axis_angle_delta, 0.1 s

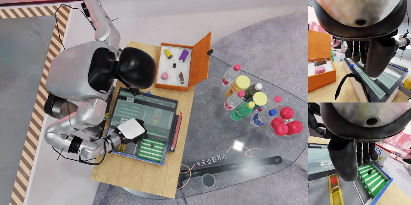R 136 -143 251, 17 -5 -98, 56 82 6, 17, tips 6 98 210, -9 160 199, -14 78 131, -32 79 122, -52 87 115. L 88 38 287, -10 -60 -79, -69 61 -38, 2, tips -59 -115 196, -68 -152 184, -50 -79 119, -66 -79 108, -83 -83 96. Camera 234 -315 1457, -4 27 -96, 99 16 0

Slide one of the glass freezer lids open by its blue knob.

right position: 0.1 1.7 0.1; rotation: 0.63 -0.31 0.71 0.9; gripper: 0.0; thumb: 0.0 0.0 0.0; index: 0.0 0.0 0.0; little: 0.0 0.0 0.0
left position: 0.0 0.0 0.0; rotation: 0.05 -0.87 -0.49 0.2; gripper: 0.0; thumb: 0.0 0.1 0.0; index: 0.0 0.1 0.0
